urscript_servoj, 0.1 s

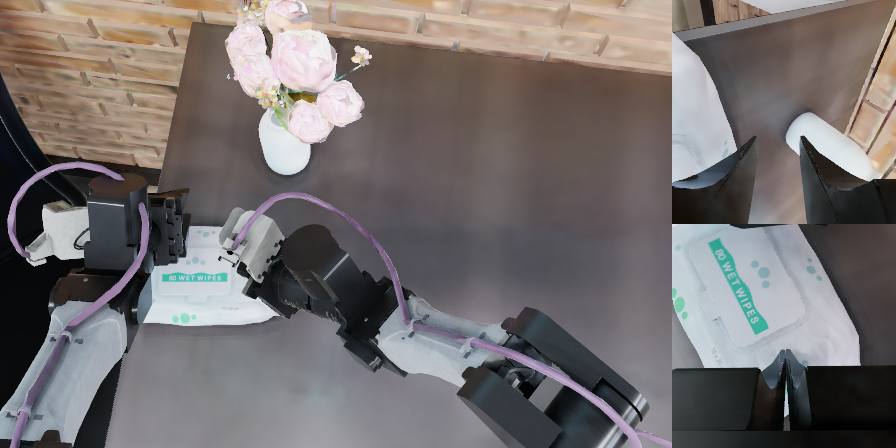R joints 38 100 41 29 -12 -8, 323 43 50, 53 68 -50, 79 -61 1, 0. L joints -15 97 54 -5 -5 -92, 415 114 77, 67 -9 -74, 72 -17 67, 30. Camera 49 -11 1056, 30 -6 -95, -20 -98 0
servoj([0.6646, 1.7496, 0.7209, 0.4975, -0.2095, -0.1370]) # right
rq_move(255) # right
servoj([-0.2704, 1.6907, 0.9353, -0.0842, -0.0944, -1.6021]) # left
rq_move(166) # left

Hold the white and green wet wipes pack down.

servoj([0.6643, 1.7535, 0.7193, 0.4724, -0.2206, -0.1362]) # right
servoj([-0.3208, 1.4741, 0.7106, -0.0003, -0.1195, -1.6008]) # left
rq_move(168) # left
